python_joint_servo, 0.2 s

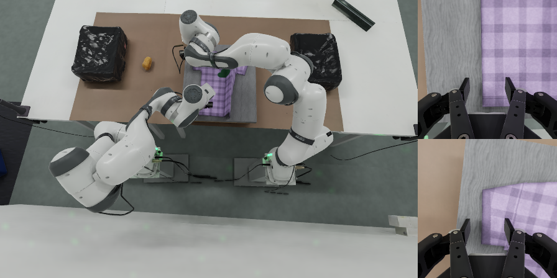R joints 30 32 23 -84 -21 119 51, 497 132 118, 15 2 -99, 16 -99 0, 56. L joints -16 -48 -55 -158 -31 133 -38, 218 80 116, 29 -1 -96, -3 -100 1, 56. Camera -221 8 1101, 25 1 -97, 5 -100 0
right.servo_j([0.515, 0.566, 0.405, -1.458, -0.360, 2.077, 0.882])
right.gripper.move(0.056)
left.servo_j([-0.275, -0.833, -0.957, -2.751, -0.540, 2.317, -0.656])
left.gripper.move(0.056)

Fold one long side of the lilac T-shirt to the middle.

right.servo_j([0.525, 0.586, 0.396, -1.443, -0.372, 2.081, 0.896])
right.gripper.move(0.055)
left.servo_j([-0.276, -0.820, -0.973, -2.764, -0.563, 2.362, -0.663])
